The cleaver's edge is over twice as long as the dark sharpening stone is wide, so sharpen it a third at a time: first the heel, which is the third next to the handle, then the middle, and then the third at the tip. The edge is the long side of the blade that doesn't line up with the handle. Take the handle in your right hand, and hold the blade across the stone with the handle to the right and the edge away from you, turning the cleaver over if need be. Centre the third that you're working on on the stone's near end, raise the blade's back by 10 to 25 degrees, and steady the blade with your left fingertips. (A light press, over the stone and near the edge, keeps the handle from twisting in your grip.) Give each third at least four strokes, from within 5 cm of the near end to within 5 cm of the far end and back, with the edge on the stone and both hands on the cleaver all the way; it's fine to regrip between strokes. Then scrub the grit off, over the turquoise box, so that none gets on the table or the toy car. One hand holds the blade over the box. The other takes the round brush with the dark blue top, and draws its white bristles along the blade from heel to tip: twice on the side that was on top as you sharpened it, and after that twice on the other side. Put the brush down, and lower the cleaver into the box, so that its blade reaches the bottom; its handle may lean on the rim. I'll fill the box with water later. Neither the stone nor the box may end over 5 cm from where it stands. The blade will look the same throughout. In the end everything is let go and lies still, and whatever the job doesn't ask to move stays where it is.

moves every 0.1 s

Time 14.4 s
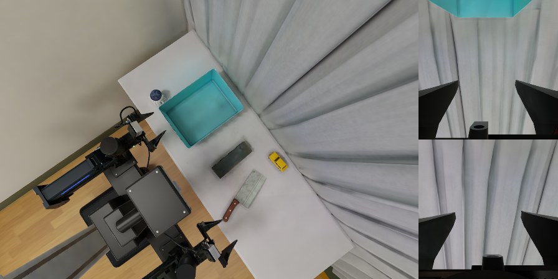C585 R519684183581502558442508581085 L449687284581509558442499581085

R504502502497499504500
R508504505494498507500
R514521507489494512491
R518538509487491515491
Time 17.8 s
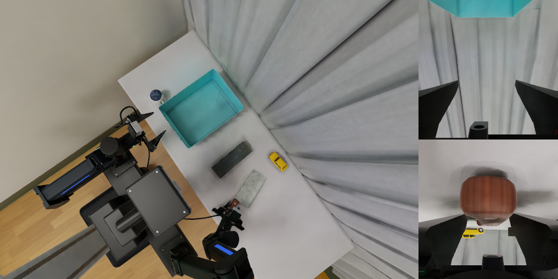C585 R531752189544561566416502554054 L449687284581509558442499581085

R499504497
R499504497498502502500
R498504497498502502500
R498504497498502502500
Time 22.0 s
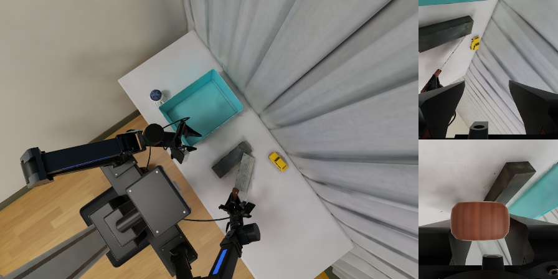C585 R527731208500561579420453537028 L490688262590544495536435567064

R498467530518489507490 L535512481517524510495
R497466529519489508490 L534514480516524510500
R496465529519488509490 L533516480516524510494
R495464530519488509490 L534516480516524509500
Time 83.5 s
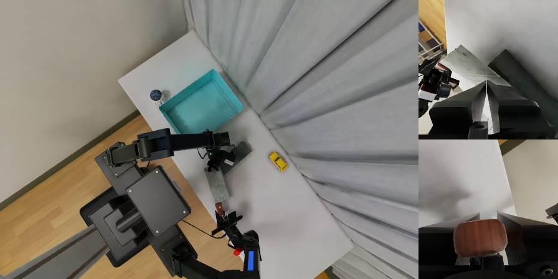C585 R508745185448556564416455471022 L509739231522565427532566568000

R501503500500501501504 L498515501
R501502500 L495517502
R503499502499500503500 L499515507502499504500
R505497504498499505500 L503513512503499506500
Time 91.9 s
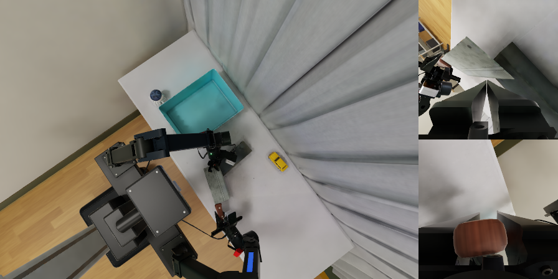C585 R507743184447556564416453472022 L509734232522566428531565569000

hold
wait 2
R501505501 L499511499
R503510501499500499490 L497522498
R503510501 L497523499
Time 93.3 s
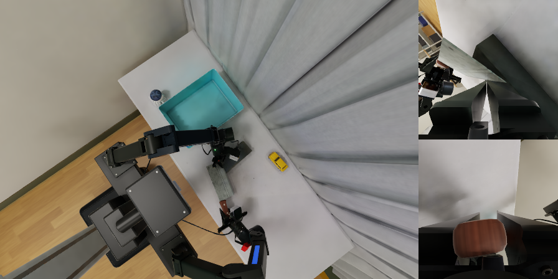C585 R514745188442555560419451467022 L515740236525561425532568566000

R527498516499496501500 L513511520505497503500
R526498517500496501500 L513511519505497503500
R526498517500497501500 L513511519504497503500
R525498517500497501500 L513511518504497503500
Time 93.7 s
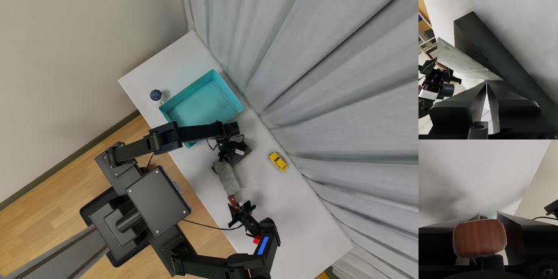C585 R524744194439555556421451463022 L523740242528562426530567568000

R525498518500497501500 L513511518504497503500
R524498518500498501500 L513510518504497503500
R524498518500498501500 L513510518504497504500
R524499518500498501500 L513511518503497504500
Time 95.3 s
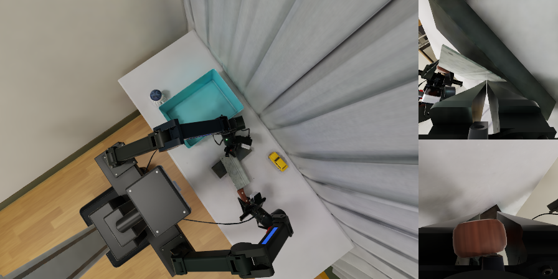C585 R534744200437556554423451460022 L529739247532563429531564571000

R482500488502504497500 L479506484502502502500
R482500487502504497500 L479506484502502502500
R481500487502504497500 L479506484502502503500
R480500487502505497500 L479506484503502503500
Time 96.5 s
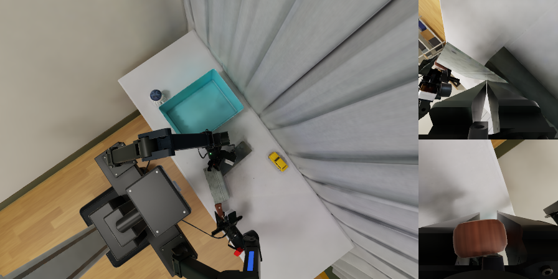C585 R507744184446556563417452472022 L510739231524563426535565567000

R507502506501499503500 L502514511502498508500
R518501512500497502500 L509514517502497507500
R524499516500496502500 L511512519503497505500
R528499517500496501500 L513511519505497503500
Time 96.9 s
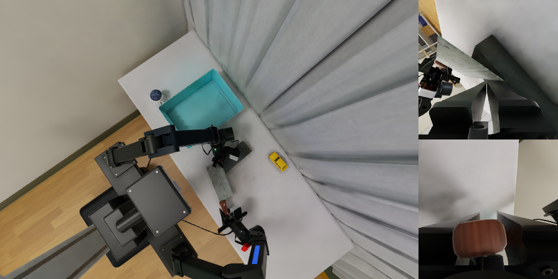C585 R514744188442555560419451467022 L515740236525562425531568566000

R527499517500497501500 L513510518505497502500
R526499518500497500500 L513510518504497503500
R527499518499497500500 L513510519504497503500
R526499518499497501500 L513510518504497503500
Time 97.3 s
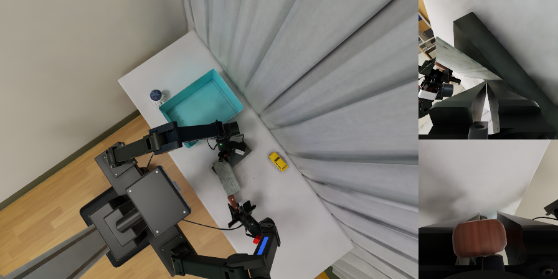C585 R524744194439555556421451462022 L523740242528562427530567568000

R525499518500498501500 L513510517504497503500
R525499518500498501500 L513510517503497503500
R525499518500498501500 L513511518503497503500
R524499518500498501500 L513511518503498504500
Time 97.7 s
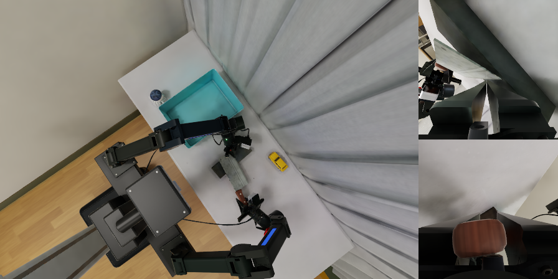C585 R534744201436555554423451459022 L530740249532562428529566570000

R523499518500498500500 L512511517503498504500
R523499518 L511510516503498504500
R522499518499499501500 L511510516503498503500
R517499514 L508510512503498504500
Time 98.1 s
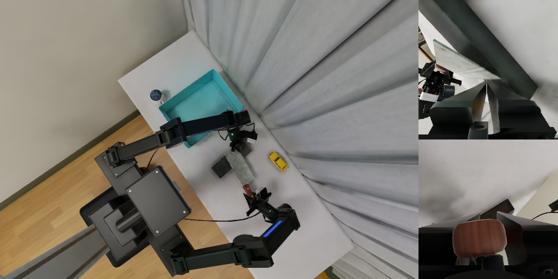C585 R543744207435555551424451456022 L537740255534562430528565571000

R511499511499500501500 L503511509502498504500
R505497504500501499500 L496506498503500502500
R502496499501502496500 L492501490504501499500
R494497492501503496500 L485502485504501500500
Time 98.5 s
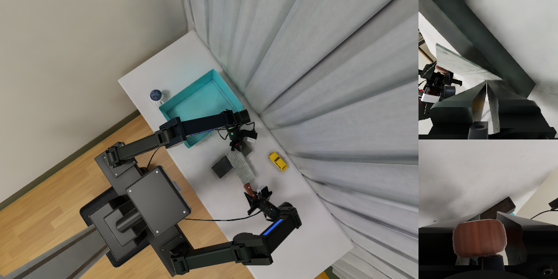C585 R542744207434555551425450457022 L536740254535563430529564572000

R488499488501503496500 L483504482503502501500
R484500486502504497500 L481505483502502502500
R482500487502504497500 L480506484502502503500
R482500487502504497500 L479506484502502502500
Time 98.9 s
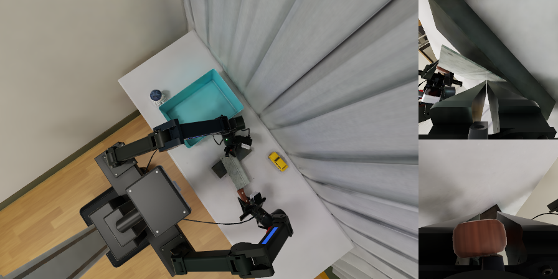C585 R534744200437556554423451460022 L529739247532563429531564571000

R482500487501504497500 L479506484502502502500
R481500487501504497500 L480506484502502502500
R481500487501504497500 L479506484502502503500
R480501487502504497500 L479506484503502503500
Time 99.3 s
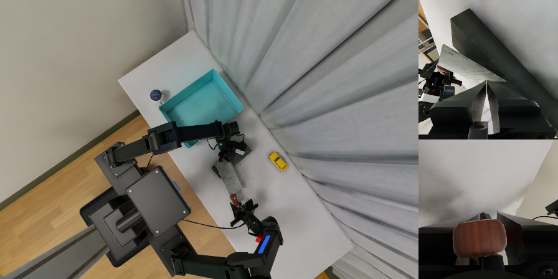C585 R524743194439556556421451463022 L522739241529563428533564569000

R479501487502505497500 L478506484503502503500
R478501487502505498500 L478506484503502503500
R478501487501505498500 L478506484502502503500
R478500487501506497500 L478507484502502503500
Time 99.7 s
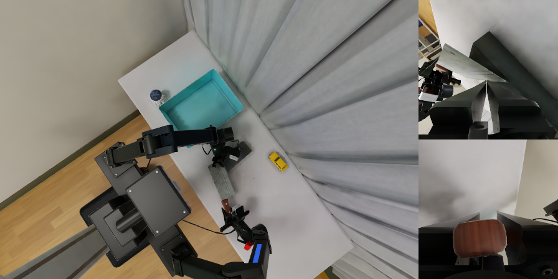C585 R514744188443556560419452468022 L514739235526563427534565568000

R477501487501506497500 L479507484502502503500
R483501491501505498500 L483506488503502503500
R488501494501504498500 L486506492503501503500
R495498498501502499490 L492492498503500504500
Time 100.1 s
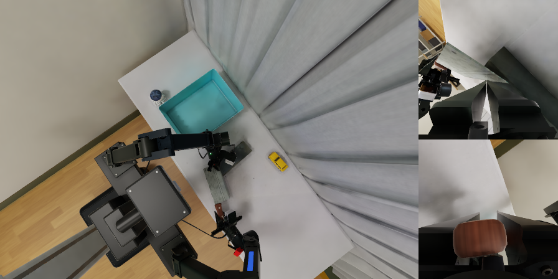C585 R506744184446556563417452472022 L509739231524563426535565567000

R499496501501501500490 L498477501502499505500
R502496502 L500480502502499504500
R500498501 L501490502
L498501501
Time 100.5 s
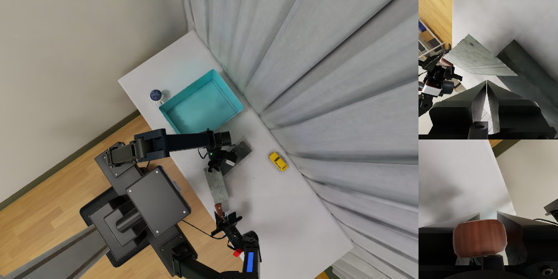C585 R507743184447556564417452472022 L509733231522565427533566568000

L499502501
L500502501
L499502501
hold
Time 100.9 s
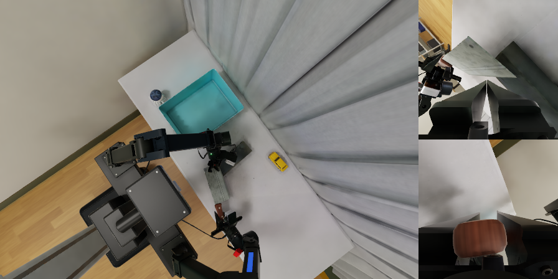C585 R507743185447556564416452472022 L509734231521565427532565569000

hold
hold
hold
R503505500500500499490 L499511499
R507511501501499497490 L498523499
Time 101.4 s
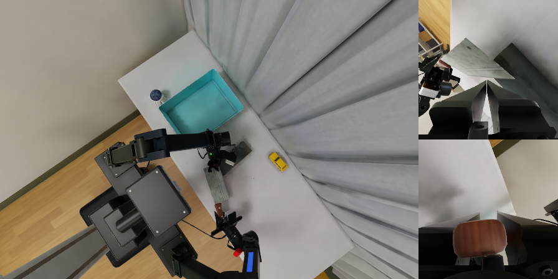C585 R507743185447556564416453472022 L509736231522566428532565569000

R506511501501499497490 L498524500
R504507501 L498518501
R502503500500500499504 L497515502
R501502500 L495517503
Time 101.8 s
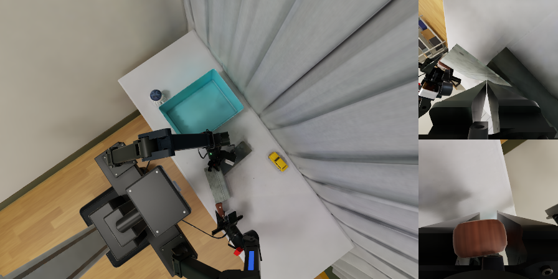C585 R508745185448556564416455471022 L509739231524562425534567566000

R503500502499499502500 L499515508502500504500
R505498505498498504500 L503513512503499505500
R514497510498497504500 L507513517504498505500
R522497513499496503500 L510512519505497504500
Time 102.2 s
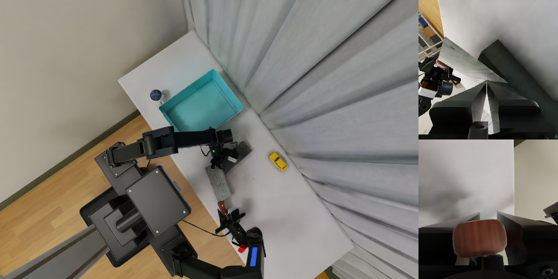C585 R512745187444556561418453468022 L513740234524562425532568566000

R527498515499496502500 L513511519504497503500
R527498516499496501500 L513511519504497503500
R526497516500497501500 L513511519503497503500
R526497516500497501500 L513510518503498503500
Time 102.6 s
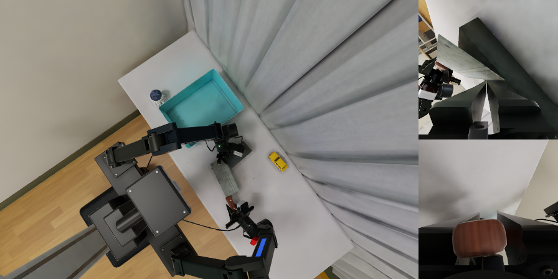C585 R522744193440556557420453462022 L521740241528562427530567568000

R526498516500498502500 L512510518503498503500
R526498517500498502500 L512510518503498503500
R525498517500498501500 L512510518503498503500
R525498517 L512510517502498503500
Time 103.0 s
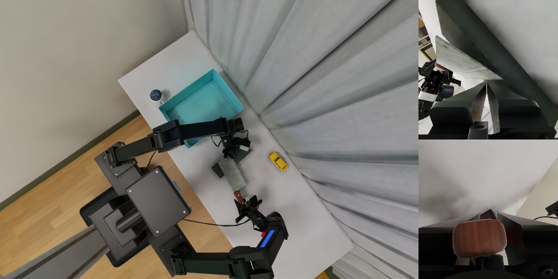C585 R532744200437556554422453459022 L528740247530563428529566570000

R524498517500499501500 L512510517502498503500
R524498517500499502500 L512510517502498503500
R523498518500499502500 L512510517502498503500
R522498517500499502500 L512511517502498503500
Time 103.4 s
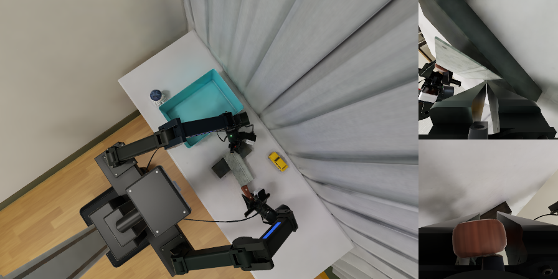C585 R541745206435556552424453456022 L536740253533563430527565571000

R517498513 L507511513501499503500
R511498509 L502510508501499503500
R505496503500502499500 L495505498502500501500
R503495498501503496500 L491501490503501498500
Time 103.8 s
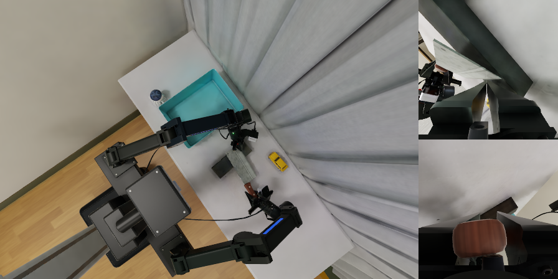C585 R543744208434556551425452455022 L537740255535563431528564572000

R495496492502503496500 L485502484503502500500
R488498487502504497500 L482504482502503501500
R483499485502504498500 L480505482501503502500
R483499486502504498500 L479505484
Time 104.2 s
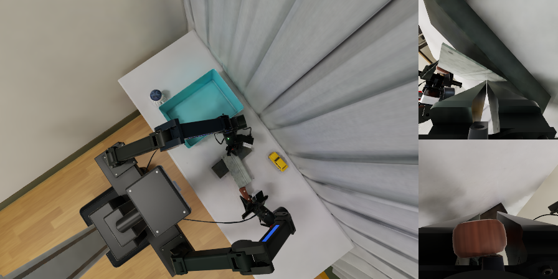C585 R536744202437557553423453458022 L531740249533564430530563572000

R483499487502504498500 L479505484501502502500
R482499486502505498500 L479506483501503502500
R482499486502505497500 L479506483500503502500
R481499486502505498500 L478506483501503502500
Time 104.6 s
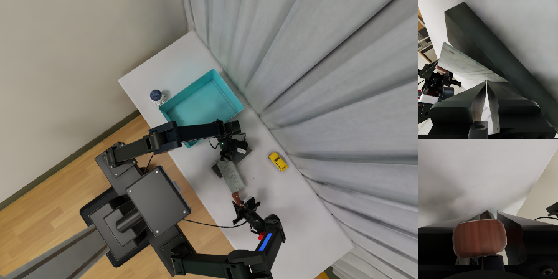C585 R527744196439557555421453461022 L524740243530564429531564570000

R480499486502505498500 L478506484501503502500
R479500486502505498500 L478506484501503502500
R480500487502505498500 L478506484501503502500
R479500487502506498500 L478506484501503502500
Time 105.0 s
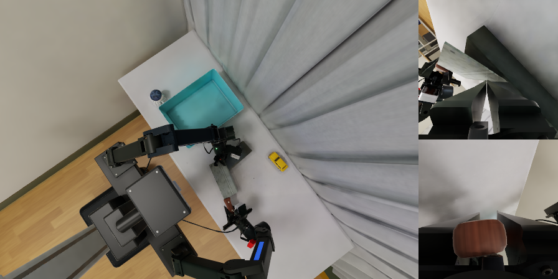C585 R517744190442557559419453465022 L516740237528563428533564569000

R478500486502506498500 L478506484502503503500
R477500486502507498500 L477506484502503503500
R483499490502506498500 L481506488502502503500
R489499494501505498500 L486506492501501502500
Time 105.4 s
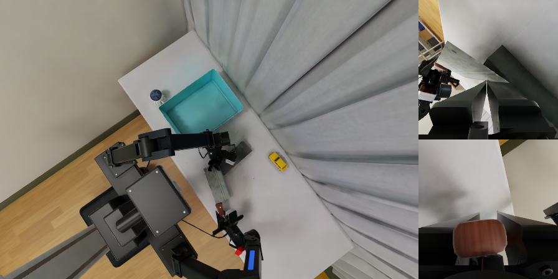C585 R508744185447557562416454470022 L510739231525563427535565568000

R497497499501503499490 L493492498501500504500
R500495501501502502490 L498477501501500505500
R501496502 L499480502501500504500
R500497501 L501489501
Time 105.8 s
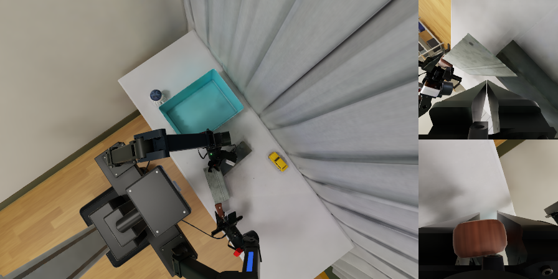C585 R507743185447557564416454471022 L509734231522565427533565569000

hold
hold
hold
hold
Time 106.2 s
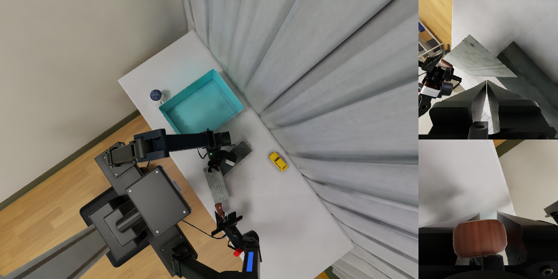C585 R507743185447556564416454471022 L509734231522565428532565569000

hold
hold
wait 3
R507496508501499496490 L496488508502499499514
R513493517502497493490 L491475515504498498507
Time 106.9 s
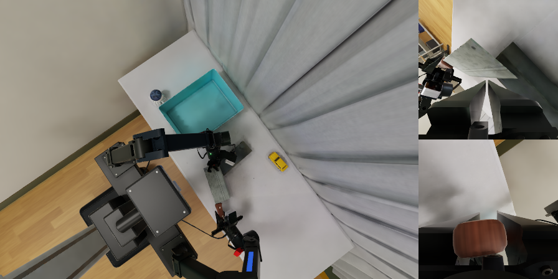C585 R508742186447557563416455471022 L508732232522566429532564570005

R516486532504496492490 L486461530507495494509
R516483541504496492490 L483456543510493492505
R513480545505496492490 L478464555510490491513
R513479545505497492490 L474473559509489492510
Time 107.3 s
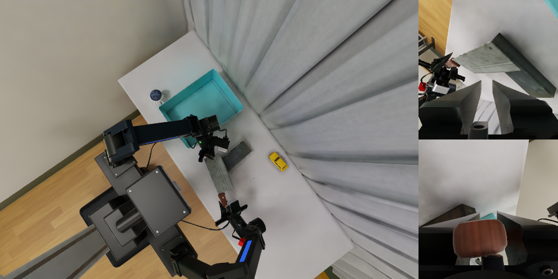C585 R512736200448559562414463463022 L501717250537571440529553580017

R511479544506497493490 L469484560507488493514
R510478545506497493490 L467489560507487493510
R507478546507496492490 L464494560508487494514
R505477547507496492490 L463496560509487494509
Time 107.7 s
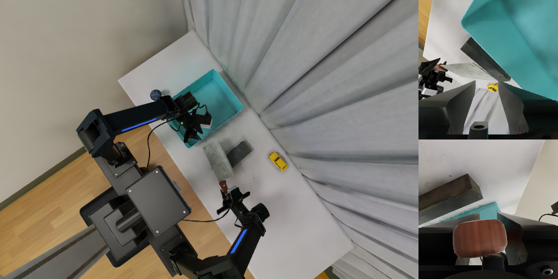C585 R513729215448560561415471457022 L487713274552573455517543588034

R502477548508495492490 L459499558510486495513
R500477549508495491490 L456501556510486496510
R497477550508494491490 L453503554511486497514
R495476551508494490490 L451503552512485498510
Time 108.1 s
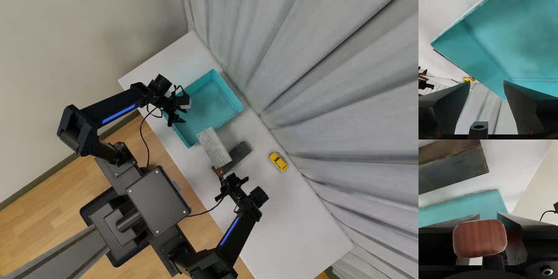C585 R511722231448561560417479449022 L469714295561575475499532595051

R492477552508494489490 L448503548513485498514
R489478553508494489490 L446502546513485499510
R487481554507495487490 L442503542514485501514
R485483555507495486490 L440504540515485502509
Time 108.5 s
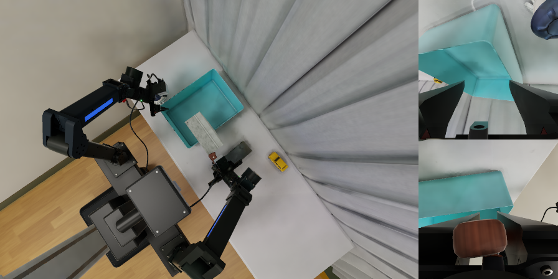C585 R503717248448563558420488441022 L447716312563577501478516596068

R482484557508495485490 L439512532514486504513
R480483560509496485490 L437519526513487505510
R484484551508498487490 L450519516510491505510
R489484540507500489490 L464516511508494505505
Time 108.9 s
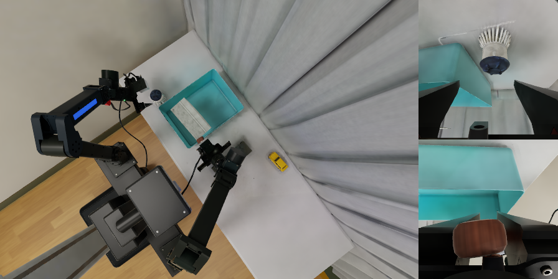C585 R492713264450566556425499434022 L425723320556580521462502593082

R500487526506501491490 L483508505505498502500
R507491518506502493490 L494502502503499501500
R510493513506502494490 L501498501
R510493513506502494490 L502498500
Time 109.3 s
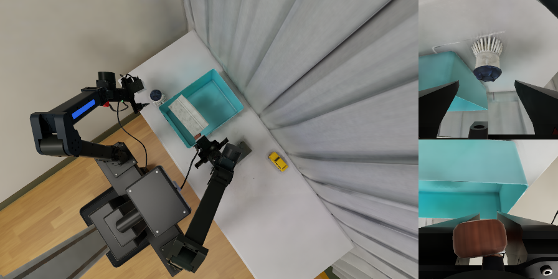C585 R491712266452567556425501434022 L422725321554580524461498592083

R510493513506501494490 L502499500
R510493513506501495490
R507493511506501496490
R505495507504501497490
